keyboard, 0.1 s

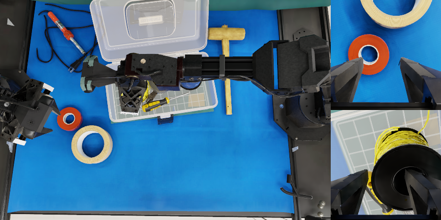R -65 705 192, -11 99 1, 6 0 100, 40. L -269 669 101, 38 91 -15, -38 0 -93, 40. Camera 793, 4 98 20, 100 -5 0

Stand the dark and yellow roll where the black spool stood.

-
